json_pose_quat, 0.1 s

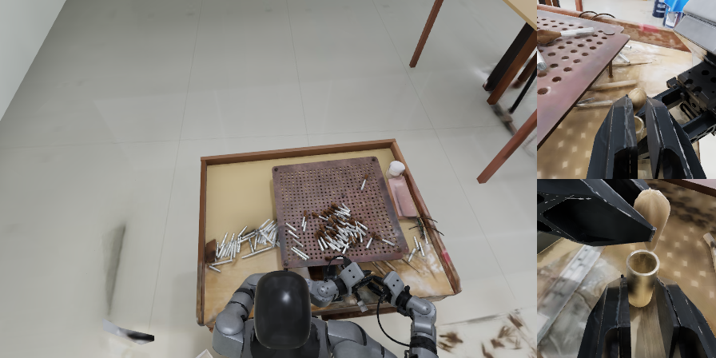R 192 -273 15, 63 65 -42, 72 -70 -1, 18. L 191 -264 67, 38 -91 -18, -91 -40 9, 9. Camera -111 25 1011, 57 2 -82, 1 -100 -2
{"right": {"position": [0.192, -0.273, 0.015], "rotation": [0.212, -0.776, -0.325, -0.497], "gripper": 0.018}, "left": {"position": [0.191, -0.264, 0.067], "rotation": [0.379, 0.658, -0.397, 0.516], "gripper": 0.009}}

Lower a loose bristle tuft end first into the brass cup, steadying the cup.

{"right": {"position": [0.191, -0.273, 0.013], "rotation": [0.213, -0.778, -0.324, -0.494], "gripper": 0.000}, "left": {"position": [0.189, -0.264, 0.058], "rotation": [0.380, 0.657, -0.401, 0.513], "gripper": 0.005}}
